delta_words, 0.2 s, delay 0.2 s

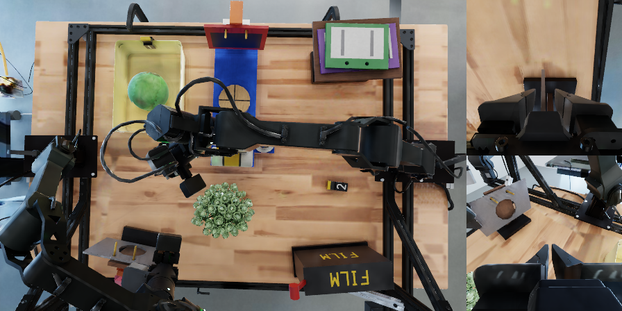R -183 580 -17, -70 56 -45, -53 3 85, 3. L -183 652 -249, -21 98 4, -19 0 -98, 22. Camera 737, -2 100 3, 100 2 0

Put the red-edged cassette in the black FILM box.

R right 16 up 3 away 24 tipaway 1 cw 3 tipright 3 open 2 L right 10 up 2 near 2 tipaway 0 open 1
